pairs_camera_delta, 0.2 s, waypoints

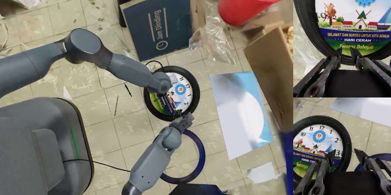R 224 99 1050, 40 -27 87, 62 78 -5, 61. L 63 -35 1083, 0 10 100, 42 90 -9, 25. Camera 1138, 0 -8 -100

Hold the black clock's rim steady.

R: position x=+12 y=+0 z=+16 rotation rx=-1.3 ry=+0.5 rz=-0.1 grip=-1 | L: position x=+1 y=-5 z=-1 rotation rx=+0.8 ry=+0.2 rz=+0.4 grip=-1
